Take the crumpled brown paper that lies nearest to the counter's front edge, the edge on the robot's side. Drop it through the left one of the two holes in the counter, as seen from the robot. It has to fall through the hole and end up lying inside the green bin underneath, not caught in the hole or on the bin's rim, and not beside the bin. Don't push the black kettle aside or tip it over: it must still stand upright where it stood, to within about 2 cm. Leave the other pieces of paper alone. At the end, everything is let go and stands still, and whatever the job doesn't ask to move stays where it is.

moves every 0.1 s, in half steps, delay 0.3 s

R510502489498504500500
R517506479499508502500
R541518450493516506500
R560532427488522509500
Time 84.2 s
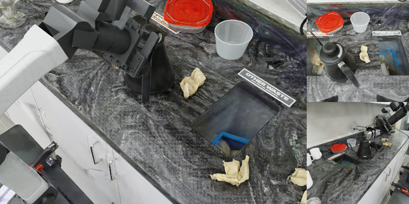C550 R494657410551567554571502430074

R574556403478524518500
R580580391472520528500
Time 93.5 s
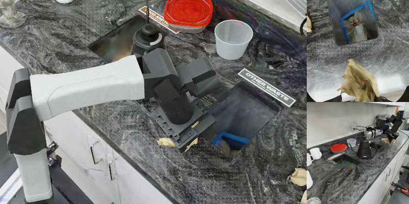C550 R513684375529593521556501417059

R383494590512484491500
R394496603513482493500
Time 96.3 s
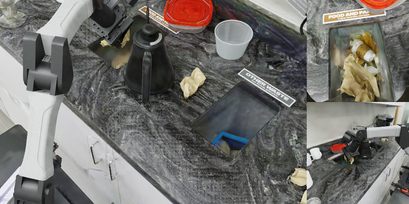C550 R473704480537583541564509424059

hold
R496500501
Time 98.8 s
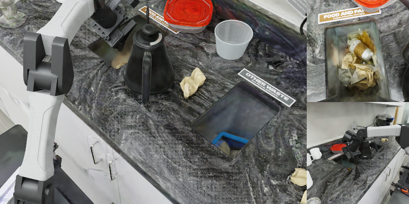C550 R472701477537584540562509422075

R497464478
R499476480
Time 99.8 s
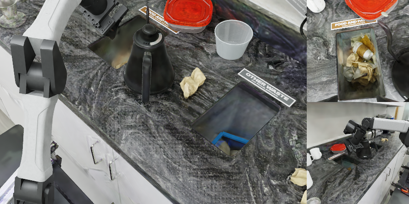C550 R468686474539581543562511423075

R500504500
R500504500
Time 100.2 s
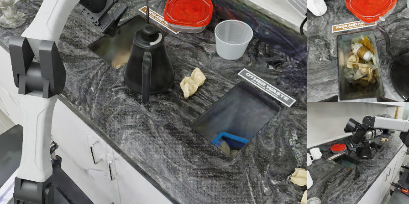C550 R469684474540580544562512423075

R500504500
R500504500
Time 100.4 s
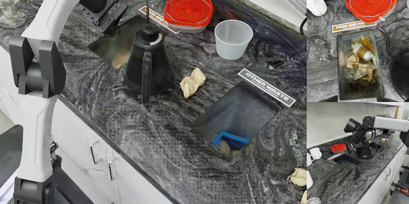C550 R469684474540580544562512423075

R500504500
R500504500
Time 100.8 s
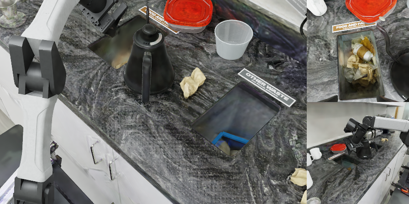C550 R469684474540580544562512423075

R500504500
hold
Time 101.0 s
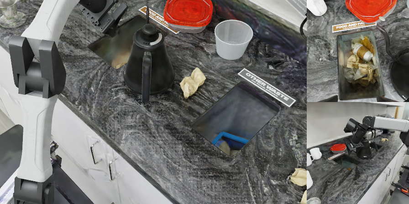C550 R469684474540580544562512423075

R500504500
hold
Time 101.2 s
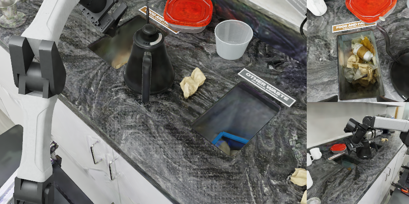C550 R469684474540580544562512423075

R500504500
R500504500
done
